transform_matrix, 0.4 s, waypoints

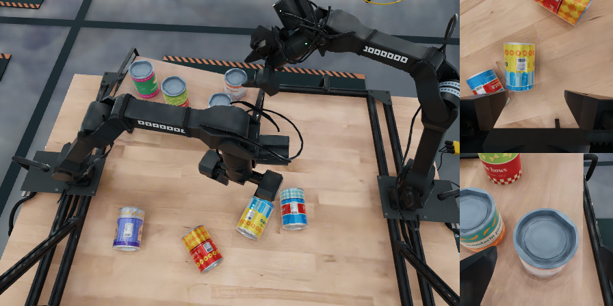R 248 3 227, 2 73 -69, 100 -4 0, 79. L -46 -2 143, -12 -13 -98, 37 91 -16, 79. Camera -283 20 810, 45 2 -89, 7 -100 2
right matrix: 0.029 0.999 0.025 0.248 0.686 -0.038 0.727 0.003 0.727 -0.004 -0.687 0.227; gripper: 0.079
left matrix: -0.921 0.371 -0.118 -0.046 0.384 0.914 -0.128 -0.002 0.061 -0.163 -0.985 0.143; gripper: 0.079

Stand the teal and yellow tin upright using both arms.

right matrix: 0.028 0.999 0.024 0.248 0.687 -0.036 0.726 0.003 0.726 -0.004 -0.688 0.227; gripper: 0.080
left matrix: -0.872 0.405 -0.275 -0.093 0.447 0.887 -0.114 -0.035 0.198 -0.222 -0.955 0.069
